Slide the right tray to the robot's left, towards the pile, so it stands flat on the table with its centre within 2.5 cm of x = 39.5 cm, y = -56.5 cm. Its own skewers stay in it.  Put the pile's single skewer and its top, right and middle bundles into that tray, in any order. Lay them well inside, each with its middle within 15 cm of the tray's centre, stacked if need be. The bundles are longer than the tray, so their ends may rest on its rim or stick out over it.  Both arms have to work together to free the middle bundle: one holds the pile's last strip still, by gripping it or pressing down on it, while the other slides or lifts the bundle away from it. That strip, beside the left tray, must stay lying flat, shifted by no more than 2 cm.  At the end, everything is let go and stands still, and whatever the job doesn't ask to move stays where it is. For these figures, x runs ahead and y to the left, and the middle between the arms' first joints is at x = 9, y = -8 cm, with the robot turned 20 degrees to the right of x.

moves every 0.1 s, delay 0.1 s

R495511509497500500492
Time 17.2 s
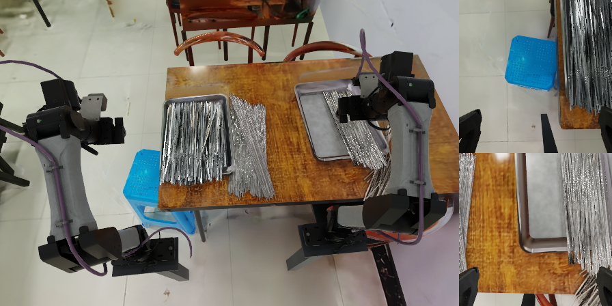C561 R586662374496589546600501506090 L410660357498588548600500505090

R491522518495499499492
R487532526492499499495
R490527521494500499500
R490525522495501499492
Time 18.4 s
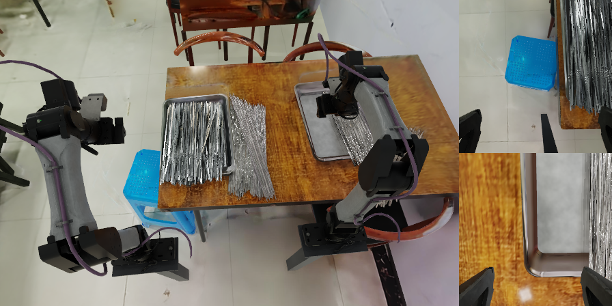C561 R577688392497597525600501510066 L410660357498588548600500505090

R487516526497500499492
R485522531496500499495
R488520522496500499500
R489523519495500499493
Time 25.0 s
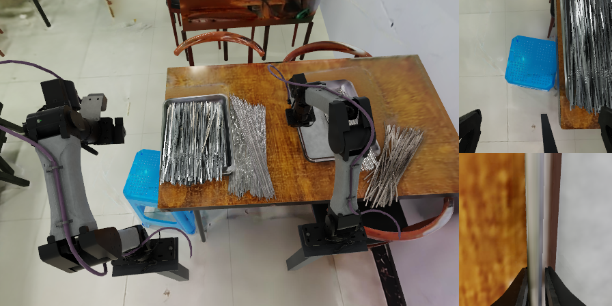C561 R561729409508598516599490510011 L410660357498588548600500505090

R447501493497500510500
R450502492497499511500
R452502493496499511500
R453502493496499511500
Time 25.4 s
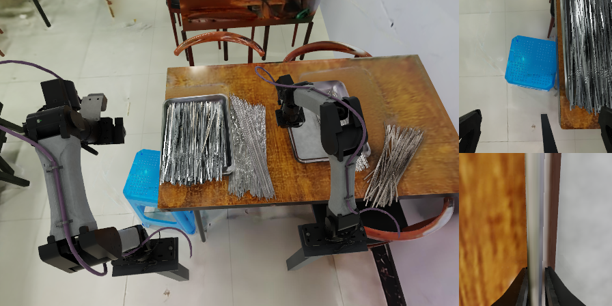C561 R552729408510598515599489510011 L410660357498588548600500505090

R453502493496499511500
R457502493497499512500
R467502494497499512520
R475502495497499512520
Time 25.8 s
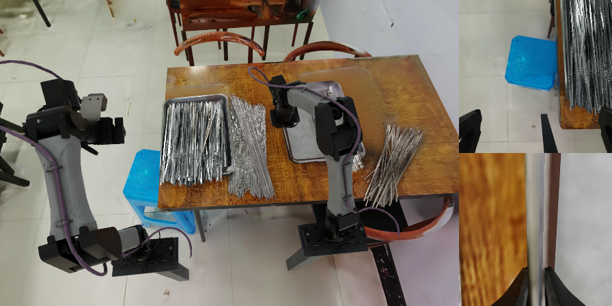C561 R547729408510598515599489509015 L410660357498588548600500505090

R483502497497498510511
R491501498498498508500
R494502498497498508500
R497501498498498507500
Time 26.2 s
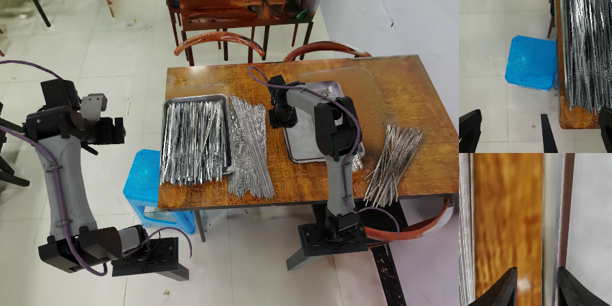C561 R545730408505599514599493509030 L410660357498588548600500505090

R498501498498498506500
R498501498498498505520
R497499499499498504520
R498498499499498503511
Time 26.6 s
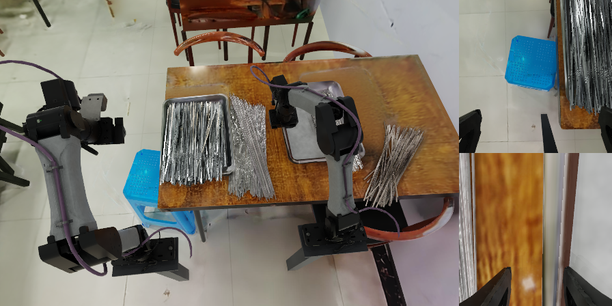C561 R545730408501599514600497509044 L410660357498588548600500505090

R500498499
R501498499
R501498499
R501498499
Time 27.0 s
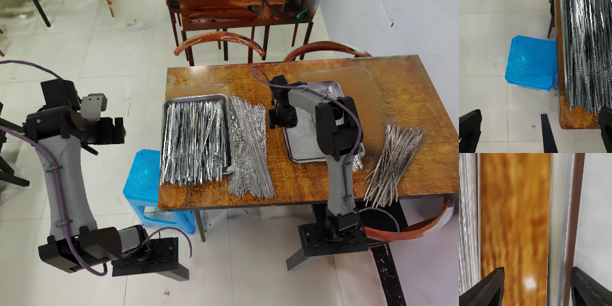C561 R544730408500599514600499509050 L410660357498588548600500505090

R501498499
R501498499
R500498499
R501498499
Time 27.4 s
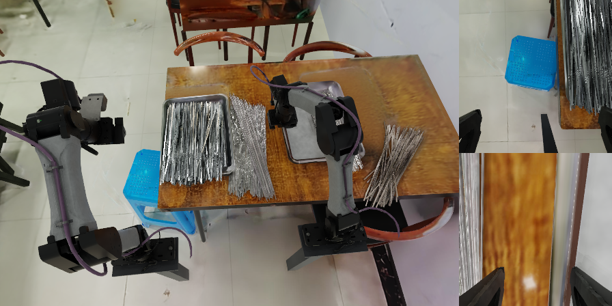C561 R544730407499599513599499511050 L410660357498588548600500505090

R501498499
R501498499
R501498499
R501498499
R501498499
R501498500
R501498500
R501498500
R501476500
R501453500
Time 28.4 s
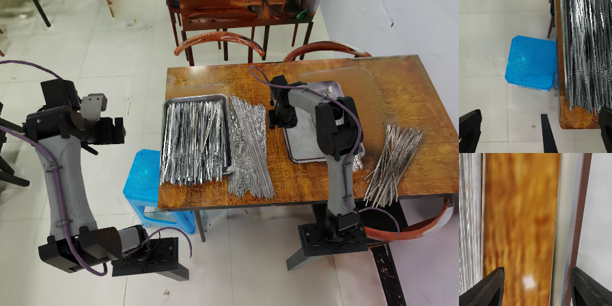C561 R544731407499599512599500511050 L410660357498588548600500505090

R494441497
R487435495503499501500
R478456483502498500511
R469479473500496499511
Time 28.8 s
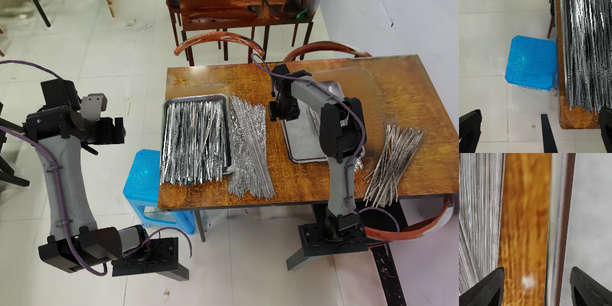C561 R543716407498599514599500512052 L410660357498588548600500505090

R464496470499496498505
R464503470499497498508
R466503473500498498508
R467501476502499498500
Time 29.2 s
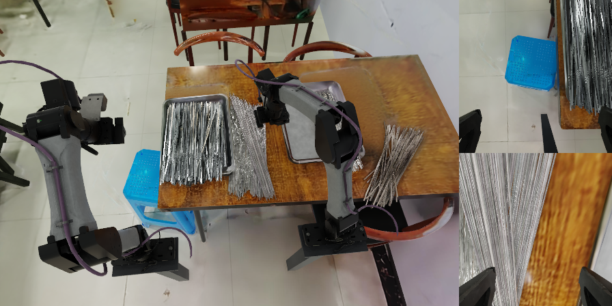C561 R530715398498599511598500520066 L410660357498588548600500505090

R470506480503500498500
R476510485503501499500
R482511491503502499500
R489507498504502499500
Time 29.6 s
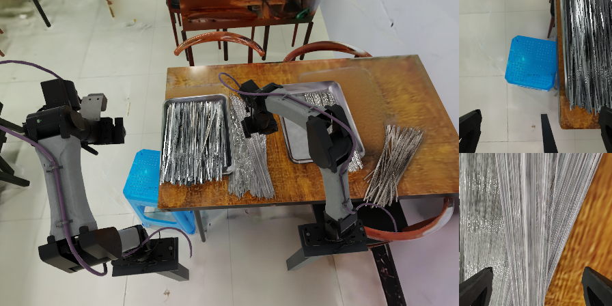C561 R520718390498599510597499524068 L410660357498588548600500505090

R494510502504502499500
R497514503503502499500
R499515503503502499500
R498514504503502499500
